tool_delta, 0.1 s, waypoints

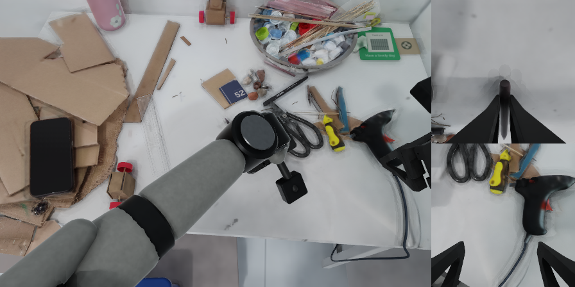R 292 442 212, -21 88 43, 90 0 44, 71. L 61 554 266, -12 97 23, -86 2 -51, 9. Camera 575, -3 88 47, 100 3 0

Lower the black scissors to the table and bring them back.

R500500500500500500501 L497503498498499500497
